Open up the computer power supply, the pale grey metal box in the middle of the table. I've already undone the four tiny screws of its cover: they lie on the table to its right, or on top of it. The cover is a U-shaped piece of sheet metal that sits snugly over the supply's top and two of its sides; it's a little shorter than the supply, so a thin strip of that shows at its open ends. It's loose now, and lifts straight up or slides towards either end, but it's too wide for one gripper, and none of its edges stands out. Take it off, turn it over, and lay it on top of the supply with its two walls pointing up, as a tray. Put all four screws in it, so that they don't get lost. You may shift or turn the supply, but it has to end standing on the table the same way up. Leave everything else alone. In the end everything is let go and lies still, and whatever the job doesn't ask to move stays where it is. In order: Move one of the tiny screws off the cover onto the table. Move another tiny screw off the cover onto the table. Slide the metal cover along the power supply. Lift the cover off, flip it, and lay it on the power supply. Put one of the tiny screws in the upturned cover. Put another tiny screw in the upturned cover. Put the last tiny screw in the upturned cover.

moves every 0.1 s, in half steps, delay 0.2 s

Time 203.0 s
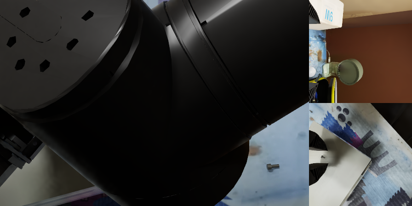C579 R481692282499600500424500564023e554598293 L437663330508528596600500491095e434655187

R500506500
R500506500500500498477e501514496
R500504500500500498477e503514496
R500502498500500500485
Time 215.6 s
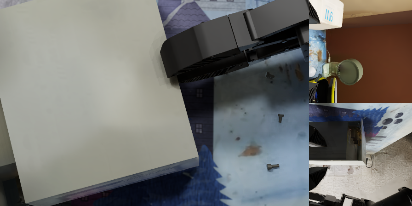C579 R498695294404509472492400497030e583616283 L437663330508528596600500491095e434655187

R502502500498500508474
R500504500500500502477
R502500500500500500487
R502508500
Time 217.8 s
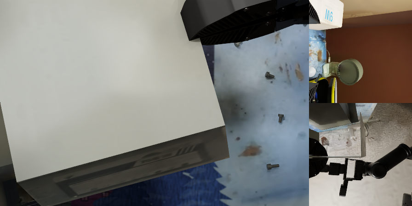C579 R503664295404501472493402519002e597601282 L437663330508528596600500491095e434655187

R503496505
R502496502
R502496502
R502496500
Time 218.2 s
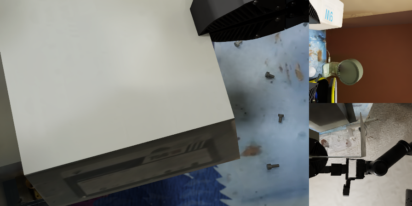C579 R504664296404501473492403524002e596601283 L437663330508528596600500491095e434655187

R502496500
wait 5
R500500500475500493498
R500500500450500486498
R500506502429498478498
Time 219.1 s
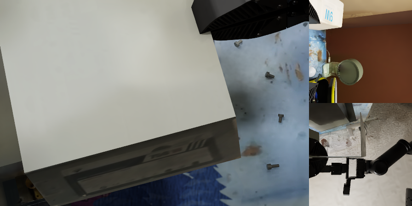C579 R504662296404500473491406532002e593602284 L437663330508528596600500491095e434655187

R502510502412498473498
R502514498410502468498
R509522498449496478498
R515522495443492479498e550532471
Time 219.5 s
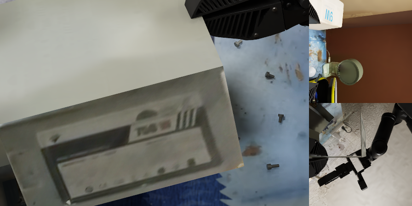C579 R502660297403497475481443580002e583605287 L437663330508528596600500491095e434655187

R508508502413496477498e559504479
R513504498377496470498e571472481
R524506503350498463498e585442482
R535502501323498457498e591422481
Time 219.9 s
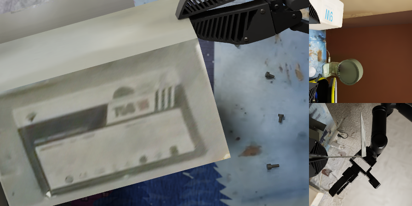C579 R499663296404502474475462589002e583605287 L437663330508528596600500491095e434655187

R542488486296498460498e587408482
R539472465279500465498e572402488
R532454449287500475498e551408492
R517440442307502485498e527422497
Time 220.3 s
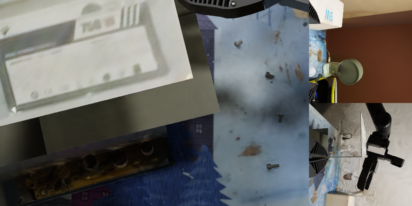C579 R502670303403514478481521596002e590598286 L437663330508528596600500491095e434655187

R501438455362502498498e510452502
R491454472414500504498e497480504
R485504491457498500498
R484542501469500494498
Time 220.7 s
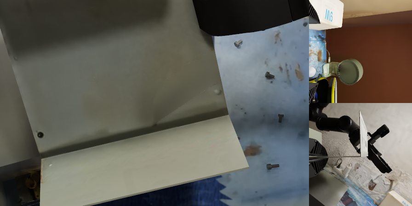C579 R504666297404502474488586550002e593590286 L437663330508528596600500491095e434655187

R482556500467500492498
R484554501469498492498
R487534502480498496498
R489526502484498497498
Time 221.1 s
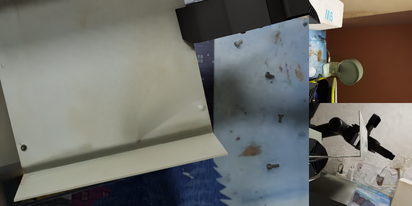C579 R500676297403499474493597523002e586596289 L437663330508528596600500491095e434655187

R491526502482500497498
R490526500484500497498e484530497
R494520501486498497498
R493514503490498498498
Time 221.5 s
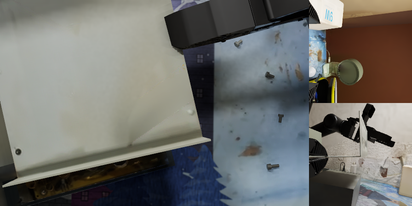C579 R499681297403500475497599511002e581601289 L437663330508528596600500491095e434655187

R491512502492500500498
R494512501492500500498
R494512499492500498498
R494510501492500498498
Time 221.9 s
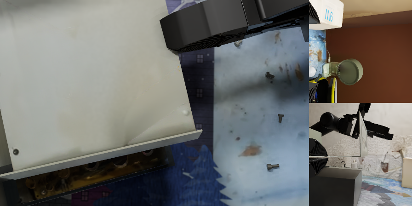C579 R498684298403500474498600505002e579605289 L437663330508528596600500491095e434655187

R496508499494498501498
hold
hold
hold
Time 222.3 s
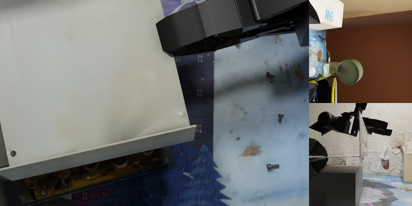C579 R497687298403499474499600501002e576607289 L437663330508528596600500491095e434655187

hold
hold
hold
hold
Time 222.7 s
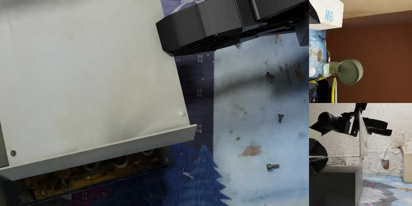C579 R497687298403499474499600500002e576607289 L437663330508528596600500491095e434655187

hold
R496498499
R496496501
R492496500
R488496500498500498498
R490508498
R496520499
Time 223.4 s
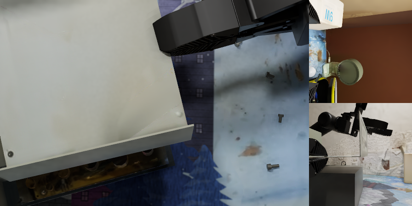C579 R496686298404500474500600500002e575608289 L437663330508528596600500491095e434655187

R498524500
R500514502
R500510502e508516491
R500514502e508520489
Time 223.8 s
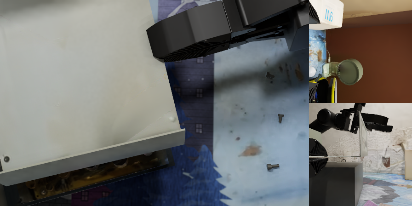C579 R495690297404500473500600500002e574611288 L437663330508528596600500491095e434655187

R501516504
R502514502
R500510500
R500508500
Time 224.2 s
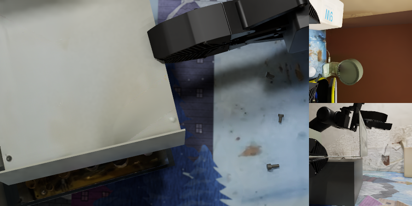C579 R495692298404500474500600500002e574614287 L437663330508528596600500491095e434655187

R500508500
R500504500
hold
hold
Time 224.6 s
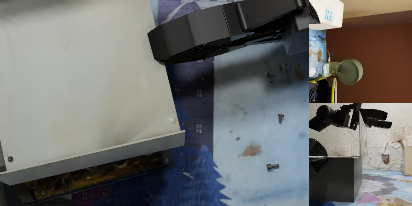C579 R495694298404499474500600500002e573615286 L437663330508528596600500491095e434655187

hold
R500500500500500500516
R500500500500500500516
R500500500500500500513
R500502500500500498506
hold
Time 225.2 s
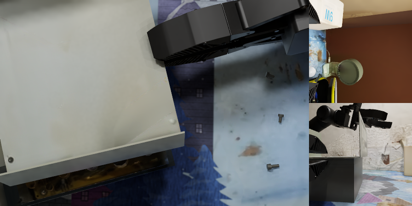C579 R495694298404499474499600500014e573615286 L437663330508528596600500491095e434655187

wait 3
R504500501
R508500502
R517500505
R523502507
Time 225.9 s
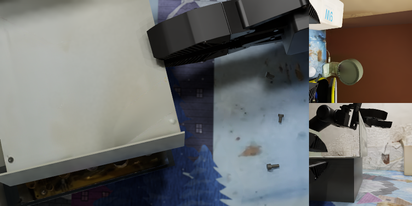C579 R496694298403500474500600500017e573615286 L437663330508528596600500491095e434655187

R529504510
R529502508
R520504502503498494500
R512506500508496491500e518490500
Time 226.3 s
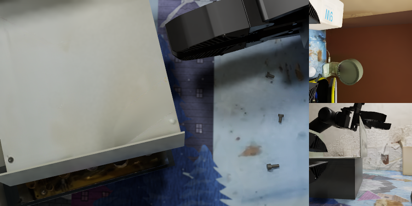C579 R500693299403499474500600500017e575615286 L437663330508528596600500491095e434655187

R511504498513492484500e525470507
R510504500517490477500
R510502500519488473500
R515504497522488472500
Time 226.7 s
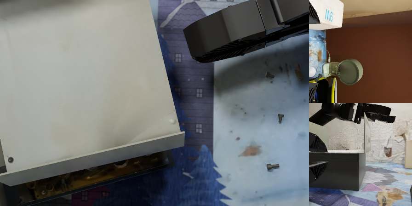C579 R503696299406514469512599508017e579609287 L437663330508528596600500491095e434655187

R517504495522486472500
R515502497520486471500
R515504499520488471500
R515504497522488472500e514450503
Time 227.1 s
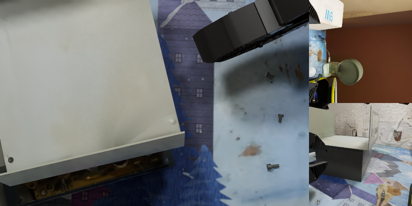C579 R506698298415539465532591525017e582597290 L437663330508528596600500491095e434655187

R515506495522486472500e512454500
R511500496519486473500
R511500496519486473505
R513504494520486471505
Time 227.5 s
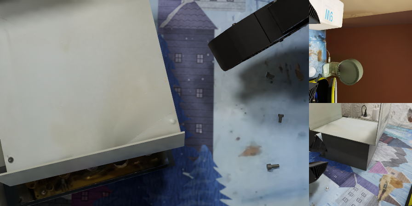C579 R510700298429562466548577542017e582586291 L437663330508528596600500491095e434655187

R515506495520488469500
R513506494520486471500
R514504492520486471500
R515506495520486471500e481474502
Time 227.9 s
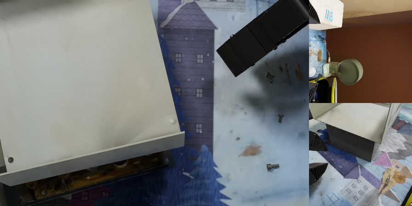C579 R513702297448581472558558558021e579578292 L437663330508528596600500491095e434655187

R513506494520486471500e481480502
R509504496520486471500
R507502493520486471500
R511504496519488473500
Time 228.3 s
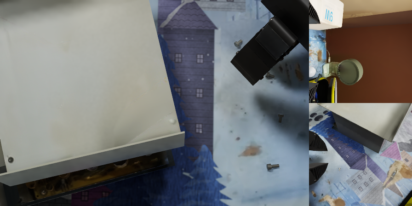C579 R517704297468592480562537569022e575573293 L437663330508528596600500491095e434655187

R505502495511492486500e496504501
R505502495511492486500e500512502
R511506498516490479500
R500502492511490484500
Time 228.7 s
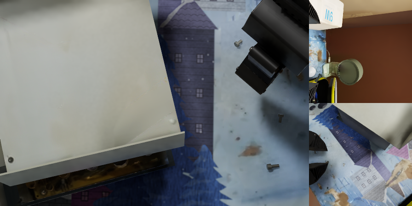C579 R520705297487599492562515577022e569571294 L437663330508528596600500491095e434655187

R501502494507494487500e495516503
R506502499509494485500e504522503
R498502498505498493500
R494500499
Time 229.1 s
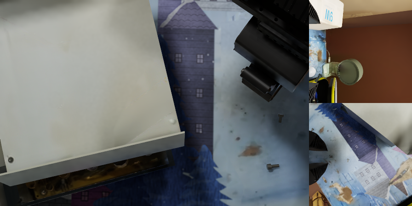C579 R522705296500600499558501581022e566573294 L437663330508528596600500491095e434655187

hold
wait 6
R500508500
R500514500
R500522500
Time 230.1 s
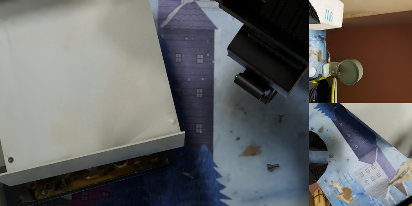C579 R521706296500600500558500581022e566575294 L437663330508528596600500491095e434655187

R500526500e516540501
R502526498e522544500
R498520498
R498516502
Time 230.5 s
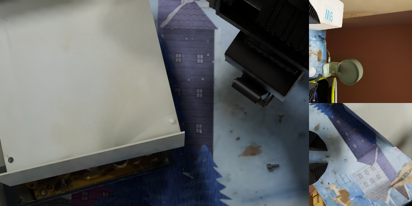C579 R521710296501600500558500582022e567579295 L437663330508528596600500491095e434655187

R500516502
R498516500e513526498
R500514500e517526497
R500508500
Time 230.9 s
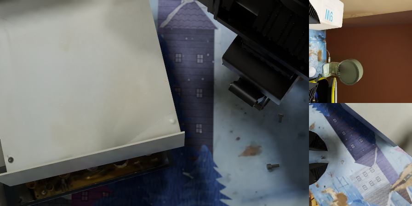C579 R520714296501600500558500582022e568584295 L437663330508528596600500491095e434655187

R500506502
R502504502500500500478
R502502502500500500478
R502500502500498500486
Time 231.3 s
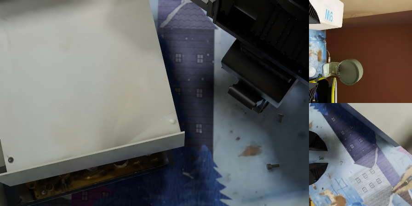C579 R520715296500600499558500581018e569587294 L437663330508528596600500491095e434655187

hold
hold
hold
hold
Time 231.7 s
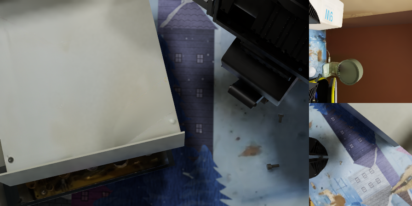C579 R520715296500600499558500582004e569587294 L437663330508528596600500491095e434655187

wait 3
R502496500
R502492500
R496480499500502500496
R494470497e521492496
R480442498502512502496e529482496
R466420495499522504496
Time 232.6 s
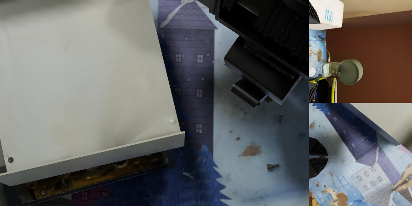C579 R521712296502600500558499582004e570584294 L437663330508528596600500491095e434655187

R450406496501524504496
R445402499502528502496
R436428492502526502496
R431456491504524503497e487508504
